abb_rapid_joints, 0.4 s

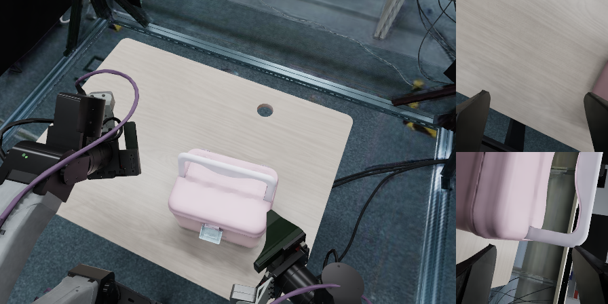R joints 22 46 24 -2 -39 -99, 247 -48 184, 44 85 -31, 24 22 95, 67. L joints 11 62 63 -57 -10 -14, 239 297 191, 51 27 -81, 47 -88 1, 82. Camera 68 -39 801, 42 19 -88, 41 -91 0
T_ROB_R: MoveAbsJ [21.7,45.7,24.1,-1.8,-38.9,-98.6], vmax, fine, tool0;
T_ROB_R: g_MoveTo 67.0;
T_ROB_L: MoveAbsJ [11.1,61.9,63.0,-56.8,-9.6,-14.0], vmax, fine, tool0;
T_ROB_L: g_MoveTo 81.5;

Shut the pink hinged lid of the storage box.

T_ROB_R: MoveAbsJ [11.3,44.8,31.3,-15.4,-47.9,-105.9], vmax, fine, tool0;
T_ROB_R: g_MoveTo 86.6;
T_ROB_L: g_MoveTo 82.3;
